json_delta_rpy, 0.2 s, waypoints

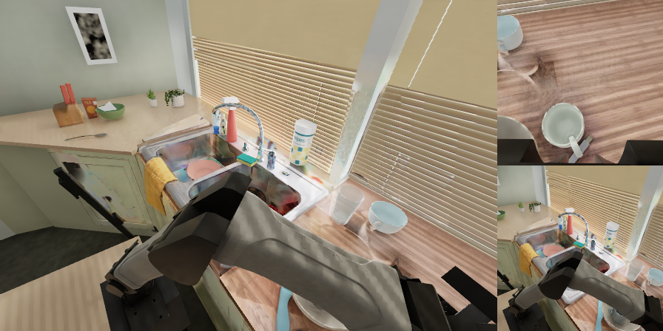R 350 -442 162, 72 -20 -67, -25 -97 2, 31. Camera 47 -316 611, 53 60 -59, 77 -64 5

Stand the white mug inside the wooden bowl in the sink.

{"arm": {"position": {"x": -4.2, "y": 1.0, "z": -11.0}, "rotation": {"roll": 2.1, "pitch": 0.9, "yaw": 0.0}, "grip": 0.43}}
